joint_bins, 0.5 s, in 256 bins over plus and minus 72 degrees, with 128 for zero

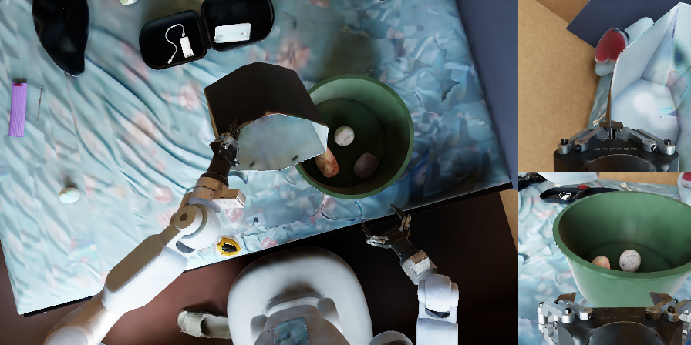R joints -114 76 72 136 19 -33 -38, 290 -335 204, 76 21 -61, 26 -97 0, 103. L joints -44 -46 67 -107 -46 40 3, 633 -11 475, 76 -47 -45, -59 -22 -77, 4. Camera 445 -63 1488, 5 3 -100, -27 -96 -5

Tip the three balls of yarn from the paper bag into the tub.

128 128 128 128 128 128 128 255 122 155 139 133 130 115 165 0
